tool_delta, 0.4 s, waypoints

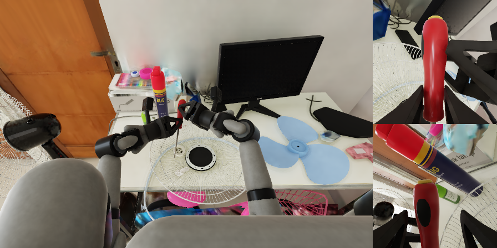R -13 445 500, -69 24 68, 55 78 29, 59. L -42 466 464, 76 22 61, 58 -66 -48, 23. Base. Camera 645, -2 72 70, 100 3 0

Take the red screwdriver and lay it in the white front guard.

R505496515500500500501 L500499499501499500477 B500500500
